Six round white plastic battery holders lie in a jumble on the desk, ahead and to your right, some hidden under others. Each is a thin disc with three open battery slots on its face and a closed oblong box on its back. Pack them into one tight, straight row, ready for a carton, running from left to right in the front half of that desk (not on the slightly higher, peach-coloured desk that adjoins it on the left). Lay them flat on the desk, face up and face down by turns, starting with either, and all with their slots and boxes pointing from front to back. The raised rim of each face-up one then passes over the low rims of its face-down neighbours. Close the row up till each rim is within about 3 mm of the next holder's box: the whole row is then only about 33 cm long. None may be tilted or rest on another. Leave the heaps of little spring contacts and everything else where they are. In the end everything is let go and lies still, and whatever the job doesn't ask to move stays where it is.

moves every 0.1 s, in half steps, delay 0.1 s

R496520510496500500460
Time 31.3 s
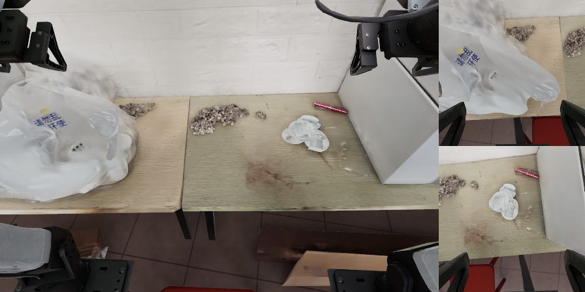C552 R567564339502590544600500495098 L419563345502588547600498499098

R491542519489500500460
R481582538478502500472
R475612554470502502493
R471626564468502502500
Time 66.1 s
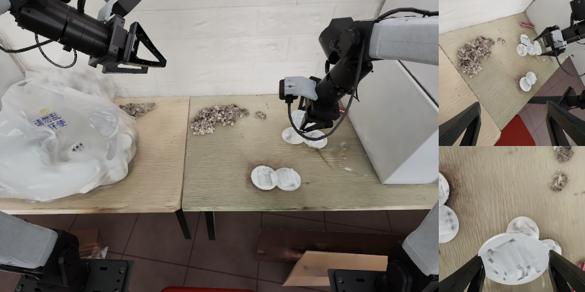C552 R550615361468593518511485598066 L471570355573563526566445448068

R431392501549474586490 L658486529512552434500
R431388496551474585490 L654484526512552434500
R432384494551474585490 L650482526512552434500
R436380492553474584490 L625490515510548442500
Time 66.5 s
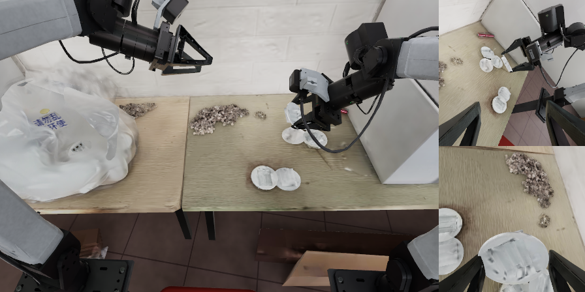C552 R543607359436571528512474596066 L495572361592539507534432435068

R439374493553476586490 L601498503511542448500
R443370489553476586490 L576510490511536454500
R446364486555476585490 L560516483512532460500
R457368490552478573490 L555522481511530465500
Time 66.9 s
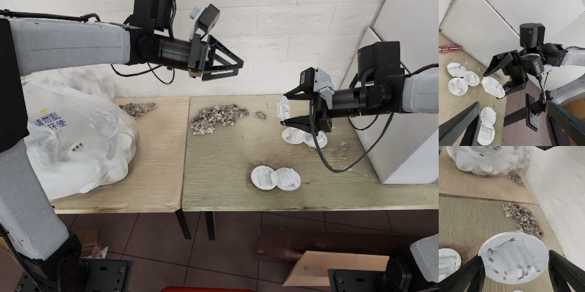C552 R535600356413538532519465592066 L511577362598517490506428431068

R465370489550480563490 L551524481512528467500
R474392489541482546490 L542520480512524471500
R482418488532486530490 L533514480511520476500
R488432486527488519490 L519496483512514482500
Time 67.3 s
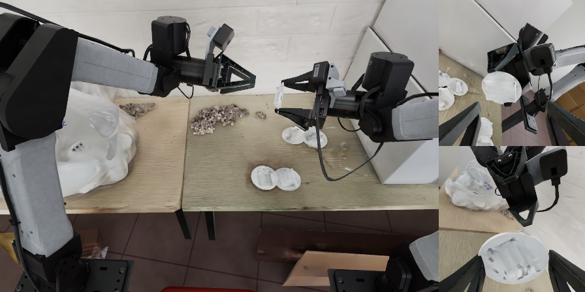C552 R531591357406510533526459587066 L518584361598504480489429431068

R490444487522490510490 L510486487512510486500
R493462488516492506490 L504488488508508492500
R494474490510494504490 L502498490505506496500
R494480492510494502490 L503506492
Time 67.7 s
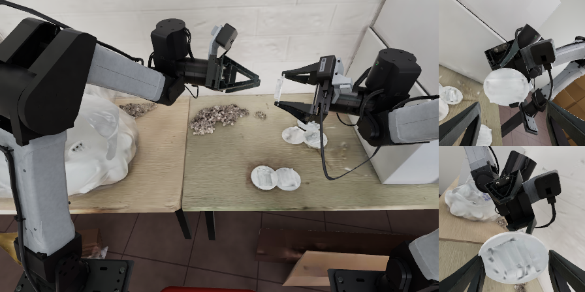C552 R531585356405502531526454585066 L520582360597499476482433428068

R494482492509496501490 L504508494
R494484492509496501490 L504510494
R494484492509496501490 L504510494
R494484492509496501490 L504510494
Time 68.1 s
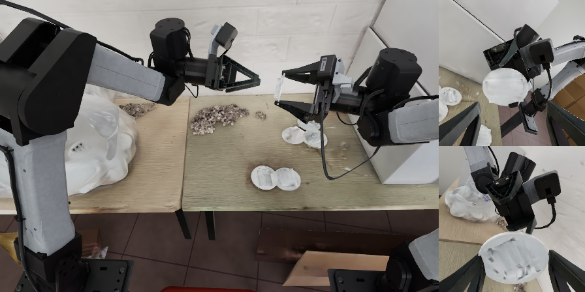C552 R531585356405502530526454585066 L520582360597499476481433428068

R494484492509496501490 L504512494
R494484492509496501490 L504512494
R497484493509496501490 L504512494
R498484494507498501490 L504512494
R500486496507498501490 L504512494
R498488496 L504512494
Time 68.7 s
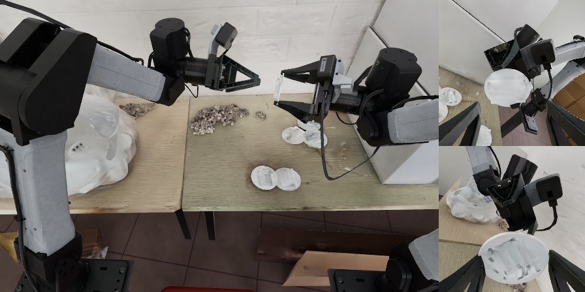C552 R530584356404501529525453584066 L520582360597499476481433428068

R500490496 L503510497
R501492497 L501504497
R499494498
R499494498
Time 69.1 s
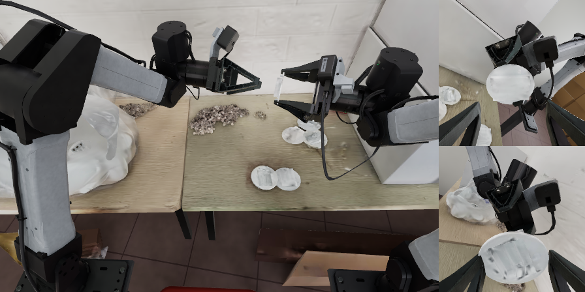C552 R530584355404501529525451584066 L520583359597499474480433428068

R499494498
R499494498
R499494498
R499494498
R502494499
R502494499
R502494499 L510500498
R502496499 L517502495499500503500
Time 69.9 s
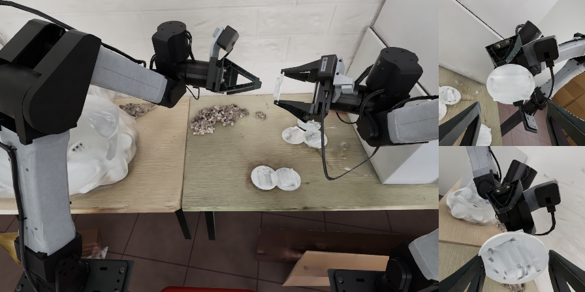C552 R530584355404501529525452584066 L520583359597499474480433428068

R502496499 L527502493
R502496499 L530502494
R502496499 L529498501
L525496507503494501500
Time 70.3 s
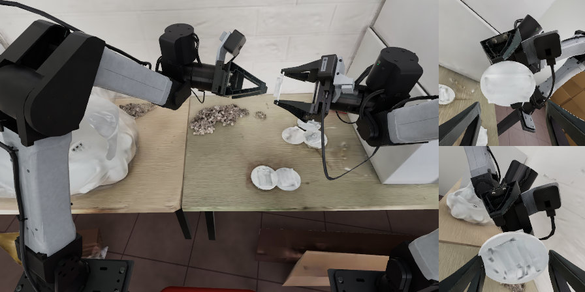C552 R530584355404501529525451584066 L524584356596500472479432430068

L522494510503494501500
L522494510503494501500
R502496499 L524492510
L518492512
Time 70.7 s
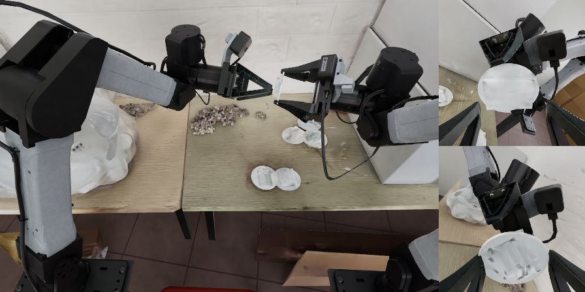C552 R530584355404501528525451584066 L526584355596500472480431430068

L515494511
L512494512
L512494512
L509494511
